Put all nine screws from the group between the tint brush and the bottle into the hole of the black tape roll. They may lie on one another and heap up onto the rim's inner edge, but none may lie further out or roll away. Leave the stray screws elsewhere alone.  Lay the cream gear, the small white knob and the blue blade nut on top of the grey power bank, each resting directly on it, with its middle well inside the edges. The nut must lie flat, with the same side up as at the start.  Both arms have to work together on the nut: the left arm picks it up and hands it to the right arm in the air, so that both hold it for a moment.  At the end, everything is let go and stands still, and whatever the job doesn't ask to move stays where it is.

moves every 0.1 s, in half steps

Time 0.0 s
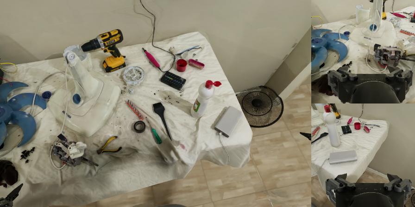C559 R643672332448560561577501564102e646640206 L384670282513560579598501483102e418635145

R470502495504492495500
R440504493507482490500
R450504494506486493500
R452502494506486493500e501476488
R438504492507482490500e500470485
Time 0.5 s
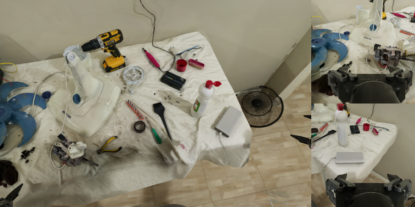C559 R631673330445561558568492573102e645639203 L384670282513560579598501483102e418635145

R424506488506478487500
R450502494504486493500
R450504492506486493500
R438506490507482490500e500484492
R424506490508478488500e502480494
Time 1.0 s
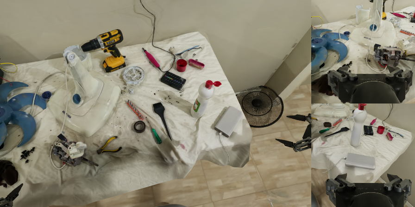C559 R616674328442562553555482581102e645636202 L384670282513560579598501483102e418635145

R448504493504486493500
R448502493506486493500
R436504492509482490500
R422504490510478488500
R448502493504484493500
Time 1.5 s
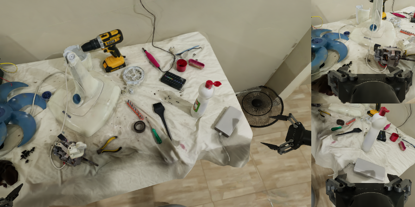C559 R601675327440564548541473587102e645634202 L384670282513560579598501483102e418635145

R448502493504484493500
R436504492507482490500
R420504487509478490500
R446504491506484493500
R448504493504486493500
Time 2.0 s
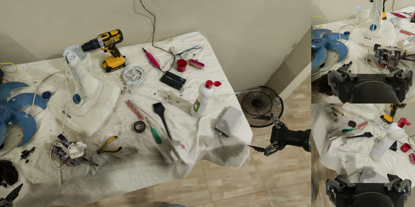C559 R589676325439566543527466590102e647634205 L384670282513560579598501483102e418635145

R437504496507484490500
R421504492507478490500
R446504493504486493500
R449504498506486493500
R435506500507482492500
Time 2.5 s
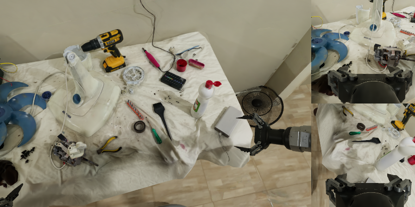C559 R575677325439568540513459590102e650632211 L384670282513560579598501483102e418635145

R421506498507478490500
R449502498506484493500
R449502502507484492500
R436506511508480488500
R421506506508476488500
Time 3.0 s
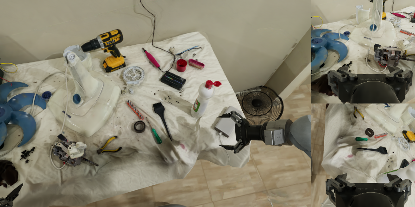C559 R557678326439572533492453588102e654627229 L384670282513560579598501483102e418635145

R428506512503486488500
R429508515497494489500
R427508516495494488500
R454504509496494491500
R458504517496498491500
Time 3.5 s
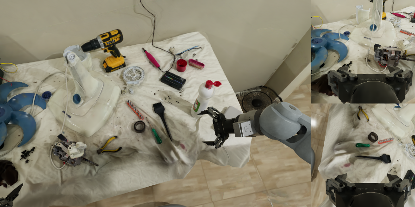C559 R542680330445578529483456588102e654618255 L384670282513560579598501483102e418635145

R447506530493504488500
R434506533494500486500
R457502525496500491500
R461504528496500493500
R451508538493502490500
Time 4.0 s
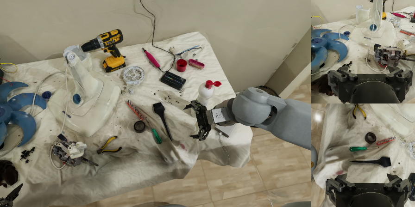C559 R531681336452584525481462591102e647610278 L384670282513560579598501483102e418635145

R443508546493502488500
R461504532498502493500
R465504536498502493500e448458556
R456506543493502490500e430446569
R452506559496502486500
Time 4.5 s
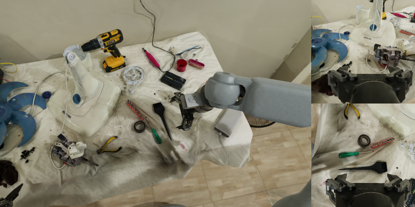C559 R518683347461590520479470593102e629599300 L384670282513560579598501483102e418635145

R470504539496502493500
R479504544496502493500
R477506558493504488500e421448542
R467506570492504485500e401436546
R484500554497502489500
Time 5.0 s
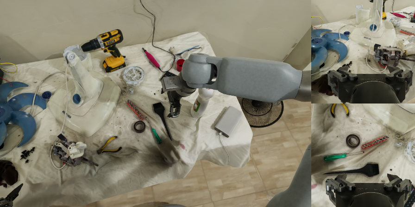C559 R510685359470594516478477595102e611589311 L384670282513560579598501483102e418635145

R498500556496504491500
R504504564493504490500e432464520
R502504580493504488500e414460523
R508500559499504489500
R515500554498504491500
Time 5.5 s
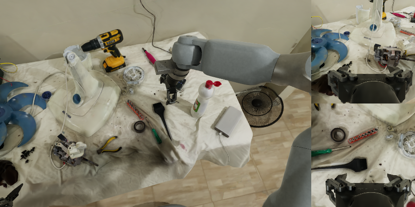C559 R511686373479597511479484596102e595583316 L384670282513560579598501483102e418635145

R524502559493502490500
R530502575493504488500e428492517
R520502552496504491500e447488510
R531500538498504491500
R537502530496502493500
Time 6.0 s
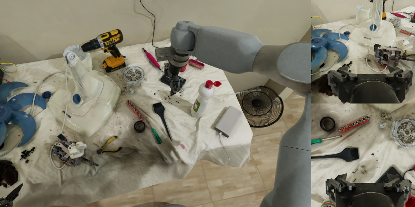C559 R517686384487599506479491597102e585582319 L384670282513560579598501483102e418635145

R540504533496502491500
R532504526496502493500
R523502521497502495500
R515500513
R512500508499502498500
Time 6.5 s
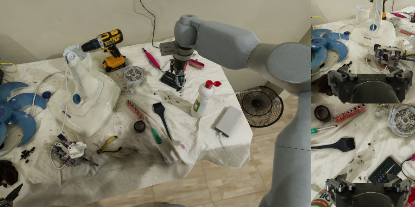C559 R524687389492600504480494598102e582584320 L384670282513560579598501483102e418635145

R513502506
R515502506499500498500
R513502504
R513502506499500498500
R512502503
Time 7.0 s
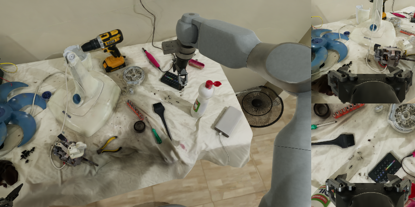C559 R527687390494600503481496598102e581584320 L384670282513560579598501483102e418635145

R511502505499500498500
R509500505
R505500504
hold
hold
hold
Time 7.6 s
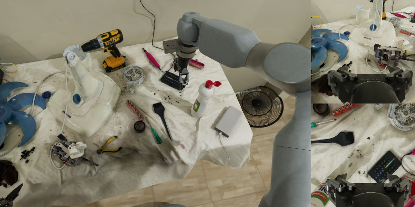C559 R528687391495600502481497598102e581585320 L384670282513560579598501483102e418635145

R507516496499496498460
R512530493499492496460
R515538490499492496460
R514538489499492498460
R517538490499492498460
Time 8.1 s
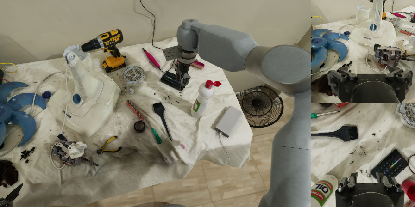C559 R531694390497600501474498597041e581587321 L384670282513560579598501483102e418635145

R517536490499492498469
R510522493498494499484
R508520494500496500495
R509520496501496498500
R510522493499496498500
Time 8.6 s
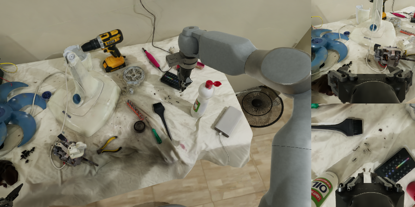C559 R534700388499600501469499595018e582589322 L384670282513560579598501483102e418635145

R506516495
R503512497500496500500
R505512497
R506512495500498500500
R506512495501498498500
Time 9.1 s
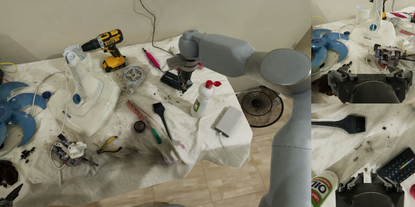C559 R535703387500600501467499594018e583590322 L384670282513560579598501483102e418635145

R505512497501496498500e510514503
R503510497e510514503
R499506496
R499500498
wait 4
R500508500
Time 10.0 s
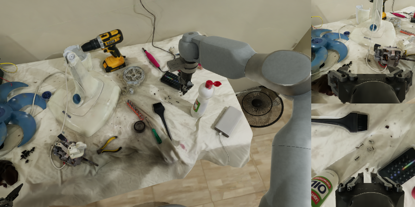C559 R536705387500600501465499594018e584592322 L384670282513560579598501483102e418635145

R500516500
R501520498
R502516501
R502510501
R501510502
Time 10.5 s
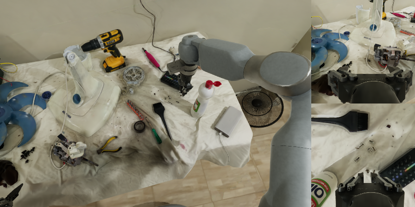C559 R536708387500600501466499594018e584593323 L384670282513560579598501483102e418635145

R501512502
R502514501
R501510502
R501506502500500500488
R499504502500500500488
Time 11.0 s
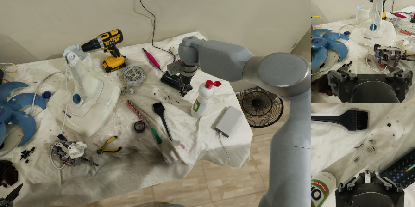C559 R536710387500600501466500594009e584594323 L384670282513560579598501483102e418635145

R500504500500500500493
hold
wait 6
R500484500
R500468500
R500442500
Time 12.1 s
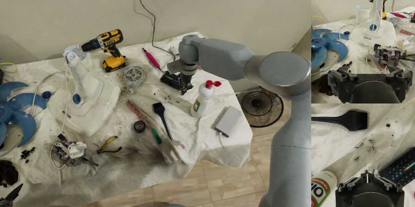C559 R536707387500600500466500594005e584593323 L384670282513560579598501483102e418635145

R498426499
R498450501
R498480501
R501498496
R501498496
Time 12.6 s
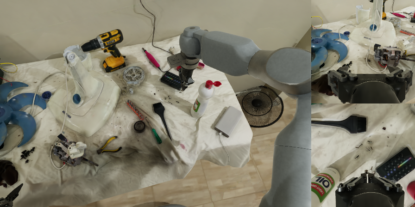C559 R536699387500600501466499594005e585589321 L384670282513560579598501483102e418635145

R501496496
hold
hold
hold
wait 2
R476500481501502504500
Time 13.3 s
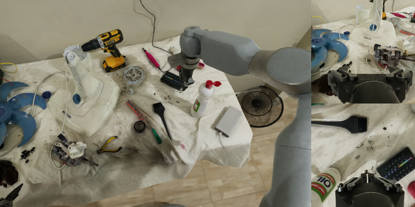C559 R535699386500600501466499594005e585588321 L384670282513560579598501483102e418635145

R455500462502504509500
R463500468502500507500
R464500467503500505500
R453500461504504507500
R442500450503502511500
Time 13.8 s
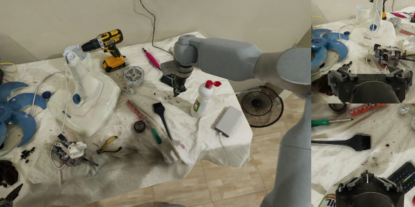C559 R524699377493600504470494595004e588586320 L384670282513560579598501483102e418635145

R466500467502500507500
R466500467502502507500
R453498461504504509500
R442500448503502511500e497484495
R462500466502502507500e489480495
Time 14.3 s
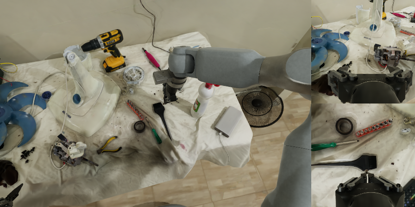C559 R513698368484599506474490596004e591585318 L384670282513560579598501483102e418635145

R470502468503502503500
R457502462504504507500
R442500448501502511500
R464502465500500506500e479476494
R464502467503500505500e473466492
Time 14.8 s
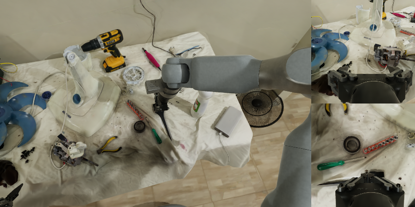C559 R502698358478597508478487597004e589582318 L384670282513560579598501483102e418635145

R458500465507504506500
R448502449504502509500
R465502463500500506500e478480496
R471504471501502504500e469470493
R473504480505502504500
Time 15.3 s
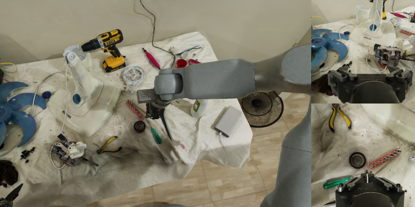C559 R492698350472595512482483597004e584577317 L384670282513560579598501483102e418635145

R473506471503500503500
R476506476501500504500e471478494
R478504481501500504500e465470490
R493502494
R495508494
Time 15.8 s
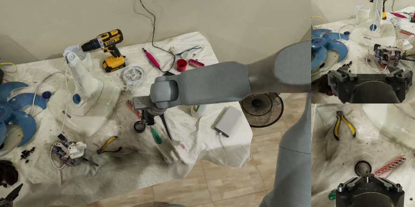C559 R487699345470594513483481597004e579574316 L384670282513560579598501483102e418635145

R495512496e478488496
R495514496e474486495
R498512499502500501500
R498510499
R497512495
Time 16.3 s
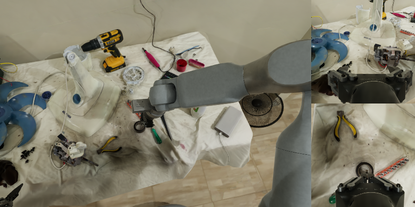C559 R486701344469594513483481597004e576573315 L384670282513560579598501483102e418635145

R496510499e486496498
R496508499e486492498
R501502504
R501500504
R499500504
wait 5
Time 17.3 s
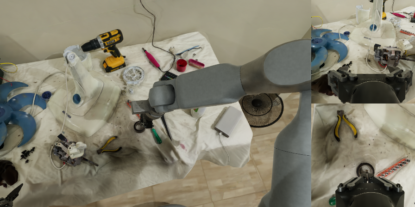C559 R485702344469594513483481597004e574573315 L384670282513560579598501483102e418635145

hold
R500506500
R500512500
R501514498
R501512498
R500512500
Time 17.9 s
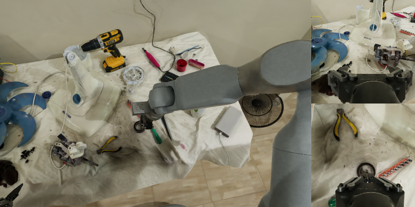C559 R485705344469594513484481597004e574574316 L384670282513560579598501483102e418635145

R500512500
R500512500
R500506500502500501510
R500502500502502501510
R501502496500500500508
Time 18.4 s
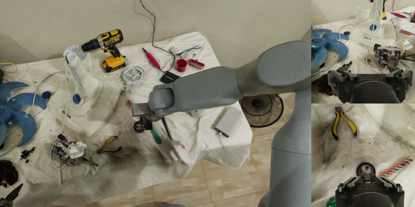C559 R485706344469594515484480597012e573575317 L384670282513560579598501483102e418635145

R501500496
R501500496
R501500496
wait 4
R505474504497508497500
R510448507493516494500
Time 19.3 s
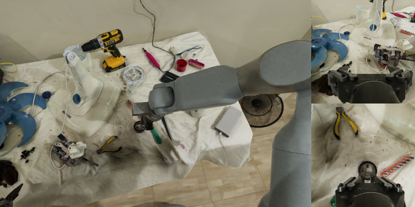C559 R487704343471595513487483598014e574574316 L384670282513560579598501483102e418635145

R525452530495520496500
R545474546495520496500
R554490549495520494500e502478486
R554496551495518494500e494478486
R558498552496516493500
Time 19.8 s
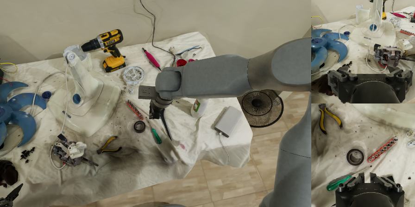C559 R498699352477597511502489599014e576568312 L384670282513560579598501483102e418635145

R558500552495518494500
R556500550495518494500
R558502550495520494500e495492496
R556502550495518494500e487492496
R558498552495516494500
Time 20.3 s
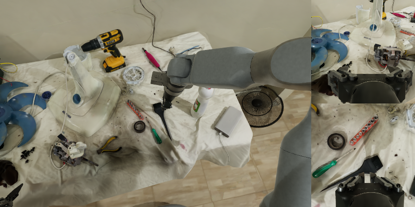C559 R512699363484598509517494598014e577568312 L384670282513560579598501483102e418635145

R558498552495518494500
R560502551495518494500
R535502531499510498500e484496499
R530506527499510498500e477496500
R531508528497510495500
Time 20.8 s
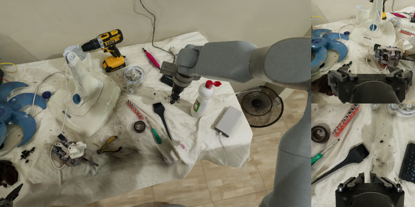C559 R522700372487599506528497596014e575569313 L384670282513560579598501483102e418635145

R535508531497510495500
R526508524497508497500
R521506521499506498500
R514504515e484498499
R508506509499506498500e479498500
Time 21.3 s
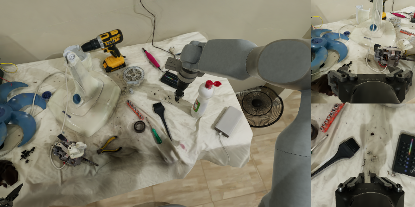C559 R527702376490599505533499594014e574571314 L384670282513560579598501483102e418635145

R506508508499506496500
R506510508499506498500
R507512506
R507510506501506498500
R507510506499506498500e482504503
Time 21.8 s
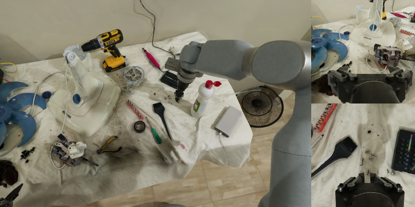C559 R528704377491600504538500593014e572572315 L384670282513560579598501483102e418635145

R507508506e480502503
R504504507
R501502504
hold
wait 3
R501508502
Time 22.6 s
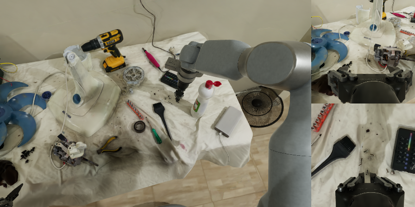C559 R529705377492600503538500592014e569573315 L384670282513560579598501483102e418635145

R501516502
R501518502
R501514502
R501508504
R501508502
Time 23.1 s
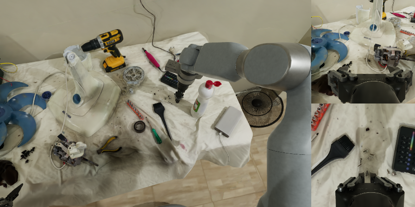C559 R529708377492600503538500592014e569575317 L384670282513560579598501483102e418635145

R501510502
R502512501
R501510502
R502506501500502500492
R501506498500502500492
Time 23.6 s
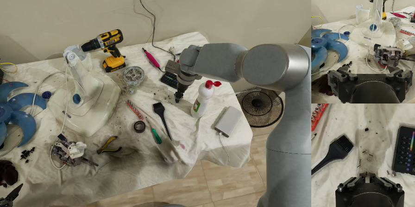C559 R528710378492600504539500592008e569576317 L384670282513560579598501483102e418635145

R502506499501500498495
R503504497
R502504494
R502504494
R501504496
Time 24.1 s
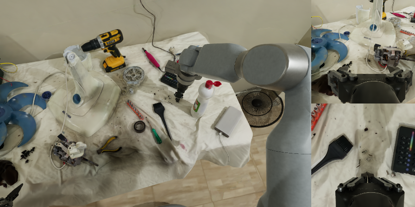C559 R529710378492600504539499592003e569575317 L384670282513560579598501483102e418635145

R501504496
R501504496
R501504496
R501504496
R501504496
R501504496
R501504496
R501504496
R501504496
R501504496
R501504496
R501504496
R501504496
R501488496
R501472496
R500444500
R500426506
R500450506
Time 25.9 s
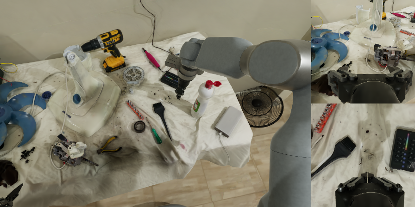C559 R529700377492600503539500592003e569570314 L384670282513560579598501483102e418635145

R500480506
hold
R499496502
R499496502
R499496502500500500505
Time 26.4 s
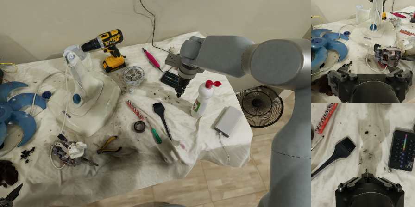C559 R529699377492600503539500592001e570569313 L384670282513560579598501483102e418635145

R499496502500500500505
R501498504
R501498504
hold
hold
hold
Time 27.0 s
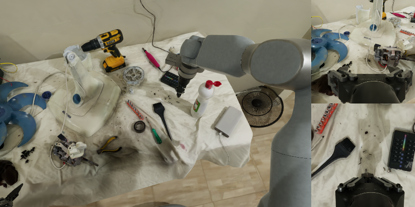C559 R529699378492600503539500592002e569569314 L384670282513560579598501483102e418635145

R500510500500500500513
R498518499500500500513
R498520499500500500509
R498516499
R498510501
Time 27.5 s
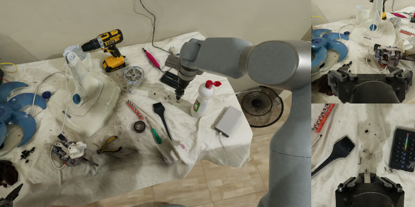C559 R529702378493600503539500592014e569571315 L384670282513560579598501483102e418635145

R498510499
R498510501
R498512499
R496512501
R496508501
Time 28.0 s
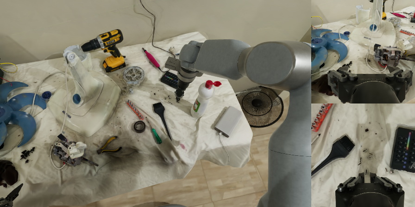C559 R529705378493600503539500592014e569572315 L384670282513560579598501483102e418635145

R496502501
R498500501
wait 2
R498512499
R501524498
R501528496
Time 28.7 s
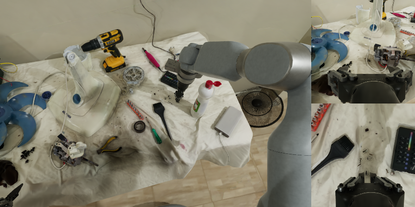C559 R529708378493600504539499592014e569574316 L384670282513560579598501483102e418635145

R501524498
R500514500500500500491
R500504500502500501491
hold
R501502496
